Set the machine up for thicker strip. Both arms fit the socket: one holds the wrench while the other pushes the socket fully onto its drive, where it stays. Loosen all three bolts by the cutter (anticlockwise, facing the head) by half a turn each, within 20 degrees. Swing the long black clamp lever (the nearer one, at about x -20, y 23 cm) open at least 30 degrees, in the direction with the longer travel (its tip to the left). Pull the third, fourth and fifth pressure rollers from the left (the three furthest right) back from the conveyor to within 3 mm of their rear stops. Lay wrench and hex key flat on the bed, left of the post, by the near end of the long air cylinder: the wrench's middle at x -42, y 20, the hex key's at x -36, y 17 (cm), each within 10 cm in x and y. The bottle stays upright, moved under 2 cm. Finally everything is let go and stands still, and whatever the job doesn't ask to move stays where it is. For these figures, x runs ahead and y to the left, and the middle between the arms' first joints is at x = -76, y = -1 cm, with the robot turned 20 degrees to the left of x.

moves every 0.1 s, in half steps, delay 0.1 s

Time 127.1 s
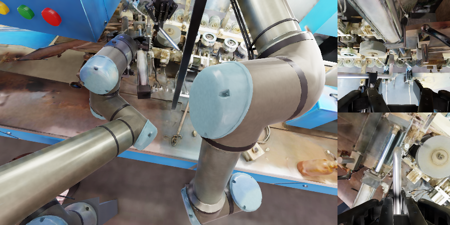C562 R500603397491599493583511554015 L479597379514531594401500515060

hold
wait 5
R515500510497474499490
R529502520496450500490
R540504535496430500490
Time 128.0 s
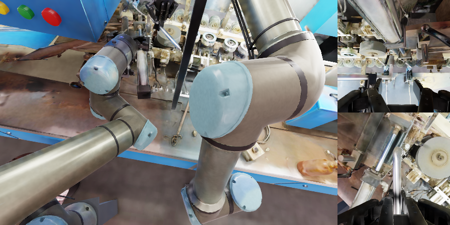C562 R501602397492599492578511561015 L479597379514531594401500515060

R537508539497430499490
R531506545499430498490
R528506546499430498490
R515506533500456500490
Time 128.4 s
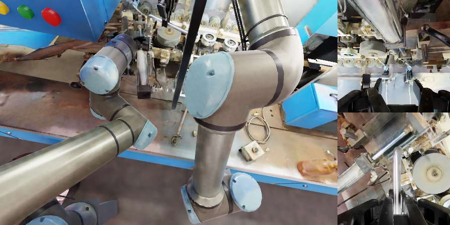C562 R508602404496599488545512589015 L479597379514531594401500515060

R508506514500480500490
R500506500
hold
hold
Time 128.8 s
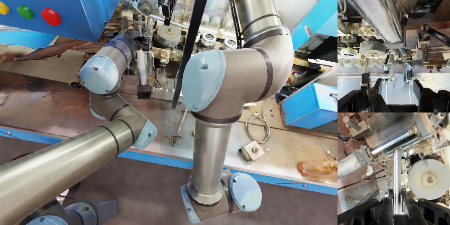C562 R509603407498599488532512594015 L479597379514531594401500515060

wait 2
R505510497
R511518494
R511518494
R505508497
R502504499
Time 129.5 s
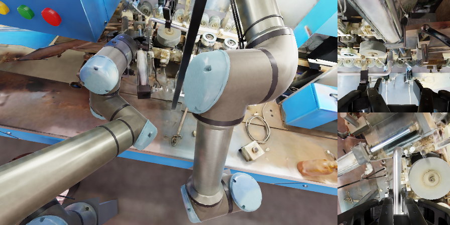C562 R510605406498599488532512594015 L479597379514531594401500515060

R502504499
R500504500
R501504502
hold
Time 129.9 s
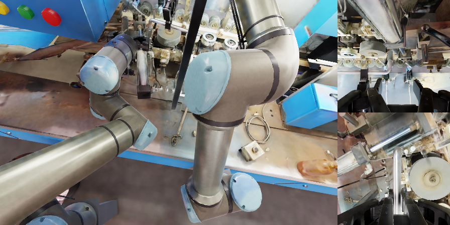C562 R510606406498599488532512594015 L479597379514531594401500515060

R500504500
R502504499
R502506499
R500504500
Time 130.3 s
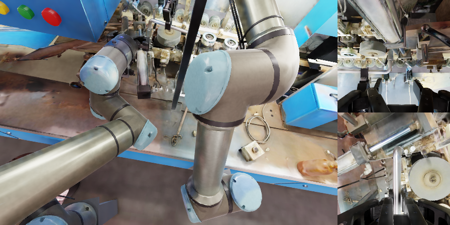C562 R510607406498599488532512594015 L479597379514531594401500515060

R501504502
R501504502
R500506500
R498504501
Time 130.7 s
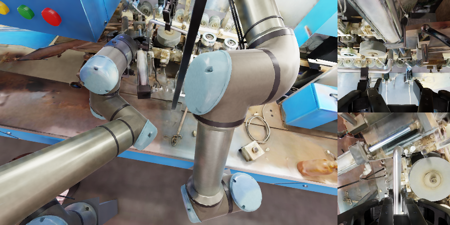C562 R510608406498599488532512594015 L479597379514531594401500515060

R496500502
R495496503
R493498504
R493498504
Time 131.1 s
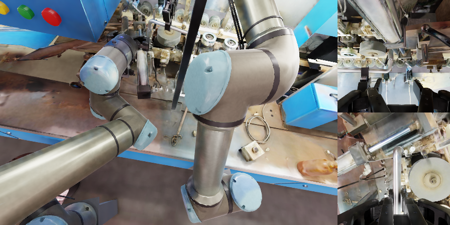C562 R510608407498599488532512594015 L479597379514531594401500515060

R491498505
R495496503
R495496503
R501496511500486500490
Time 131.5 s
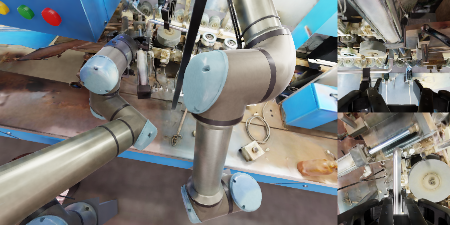C562 R509607407498599488532512594015 L479597379514531594401500515060

R504498520500474500490
R505500527500464500490
R505502527500466500490
R504502528500464500490
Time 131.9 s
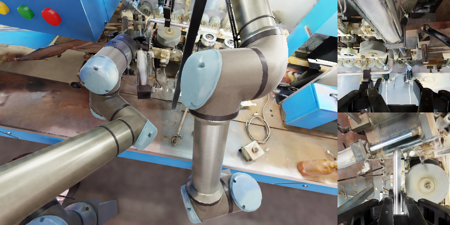C562 R510606410500599488517512598015 L479597379514531594401500515060

R501502527500464500490
R499502528500464500490
R498502526500464500490
R498502517500478500490
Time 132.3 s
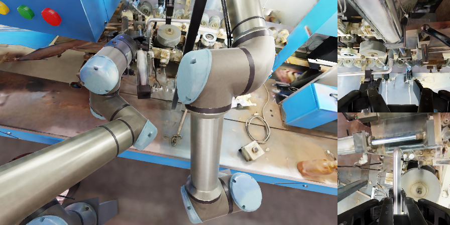C562 R510606415503599488494512599015 L479597379514531594401500515060

R499500507499490498490
R499498494499510498490
R500494487500520500490
R500490484500522500490
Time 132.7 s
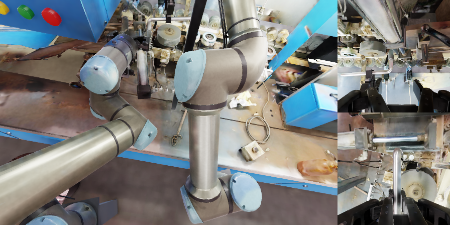C562 R510606416504599488490512599015 L479597379514531594401500515060

R500482488501516502490
R501482493500510500490
R501486493498512501490
R498488471500538500490
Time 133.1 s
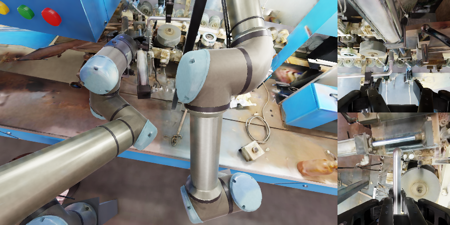C562 R510603414502599488500512599015 L479597379514531594401500515060

R493498454500564500490
R485502440500584500490
R478496443500584500490
R469500447500584500490
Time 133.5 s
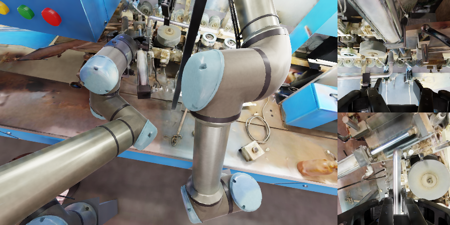C562 R508603406498599488538512592015 L479597379514531594401500515060

R462498448500584500490
R455500454501584502490
R450498459501584502490
R464500476500552500490
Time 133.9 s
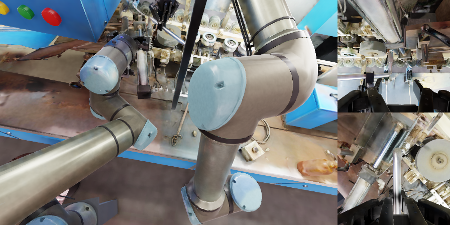C562 R502603397492599491580512559015 L479597379514531594401500515060

R484498488500522500490
hold
hold
hold
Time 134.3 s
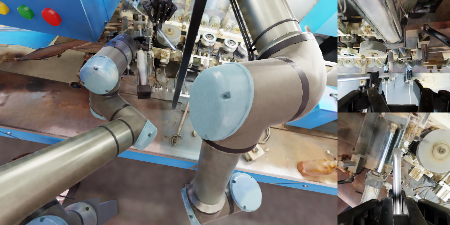C562 R498603395490599492588512546015 L479597379514531594401500515060

hold
R500502500
R500504500
R502506499
R502506499
R500506500
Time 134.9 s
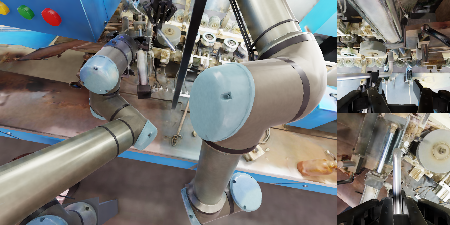C562 R499604395490599492588512546015 L479597379514531594401500515060

R500506500
R500506500
R500506500
R500504500
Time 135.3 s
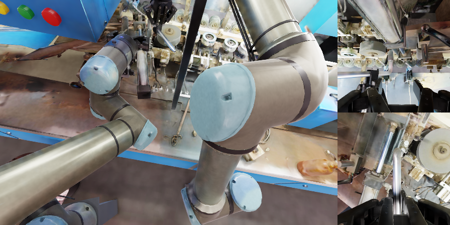C562 R499605395490599492588512546015 L479597379514531594401500515060

R500504500
R500506500
R500506500
R500508500
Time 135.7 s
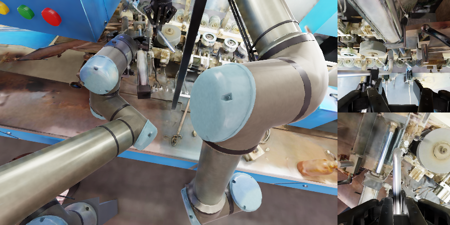C562 R499605395490599493588512546015 L479597379514531594401500515060

R500506500
R500506500
R501506497
R508504507500486500490
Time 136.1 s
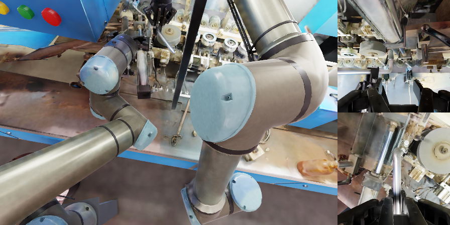C562 R499606395490599492588512546015 L479597379514531594401500515060

R518498515500470500490
R524498523500458500490
R526502522500456500490
R525504521500456500490
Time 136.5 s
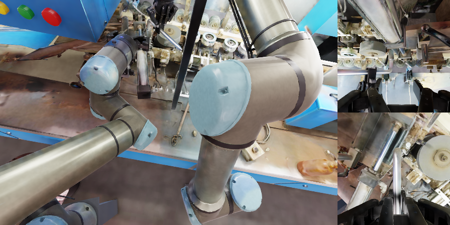C562 R501606397491599491578512561015 L479597379514531594401500515060

R524504523499456498490
R521504525499458498490
R519504526499458498490
R519504526500458500490
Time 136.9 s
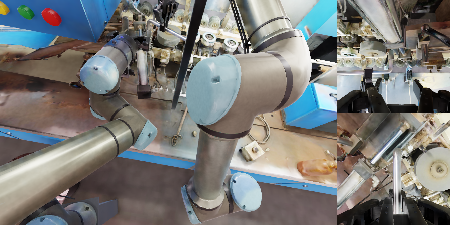C562 R505606402495599489559512580015 L479597379514531594401500515060

R517504527500458500490
R514504529498458501490
R513504532498458501490
R510504531500456500490
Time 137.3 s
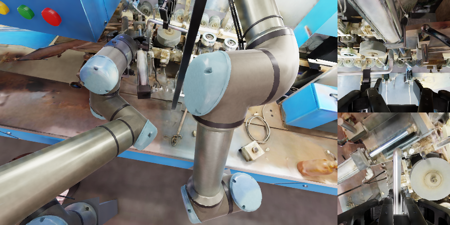C562 R508606406497599488535512593015 L479597379514531594401500515060

R510504531500456500490
R507504533499458498490
R504504532499458498490
R502504533499458498490
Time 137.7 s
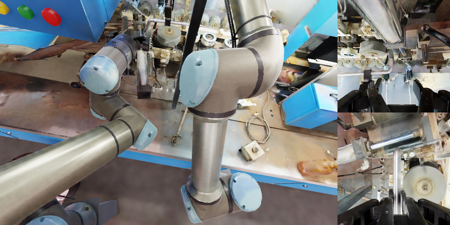C562 R510606412501599488509512599015 L479597379514531594401500515060

R499504532500456500490
R498502522500472500490
R499502507500488500490
R501498493499510498490
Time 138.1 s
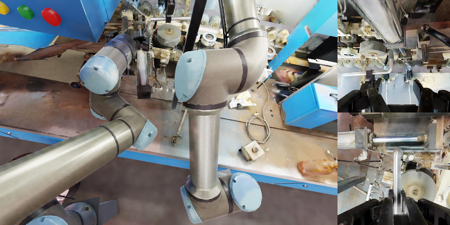C562 R510606417503599489487512598015 L479597379514531594401500515060

R500496484499520498490
R500490484500522500490
R500484487500516500490
R500482491500512500490
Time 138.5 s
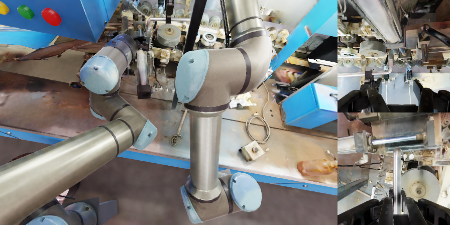C562 R510605415503599488497512599015 L479597379514531594401500515060

R500484491500512500490
R496496472500538500490
R495498453500564500490
R487500439500584500490
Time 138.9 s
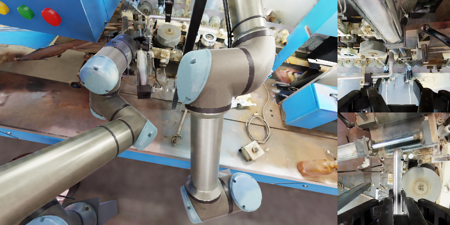C562 R509603411501599488513512598015 L479597379514531594401500515060

R480500443500584500490
R469500447500584500490
R462500448500584500490
R455500454500584500490
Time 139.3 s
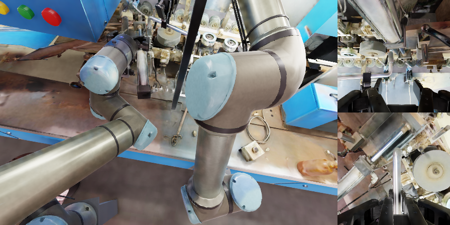C562 R506603401495599489561512578015 L479597379514531594401500515060

R450500459500584500490
R464500476500552500490
R485500490500522500490
hold
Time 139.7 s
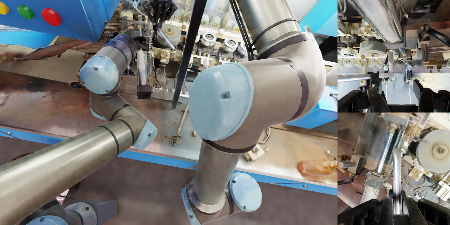C562 R498603395491599493588512546015 L479597379514531594401500515060

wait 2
R502504499
R502506499
R502508499
R500506500
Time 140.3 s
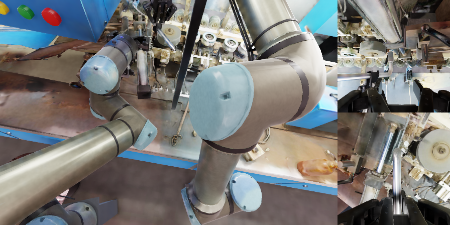C562 R498603395491599492588512546015 L479597379514531594401500515060

R500506500
R500504500
R501504497
R501504497
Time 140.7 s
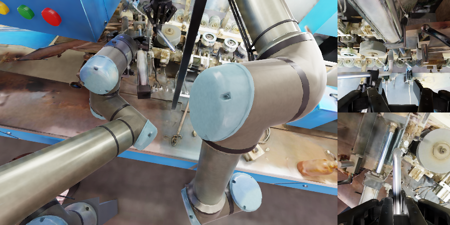C562 R498604395491599492588512546015 L479597379514531594401500515060

R500506500
R500504500
R500506500
R500508500
